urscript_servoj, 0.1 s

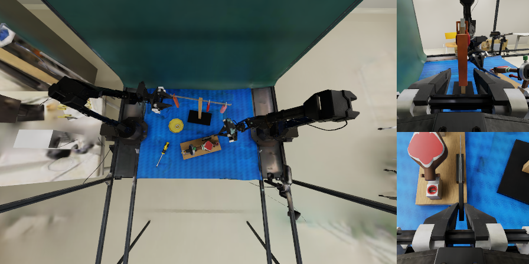R joints -6 -4 65 -47 -21 30, -19 -144 54, -19 69 -70, 97 25 -1, 8. L joints 61 4 62 -109 88 157, 143 166 203, -17 -98 11, -98 17 -1, 36. Camera -158 7 802, 20 0 -98, 1 -100 0
servoj([-0.0979, -0.0648, 1.1406, -0.8156, -0.3734, 0.5269]) # right
rq_move(221) # right
servoj([1.0721, 0.0622, 1.0770, -1.9088, 1.5425, 2.7343]) # left
rq_move(108) # left

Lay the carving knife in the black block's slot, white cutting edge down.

rq_move(255) # right
servoj([1.1387, 0.0599, 1.1041, -1.8540, 1.5731, 2.7445]) # left
rq_move(104) # left
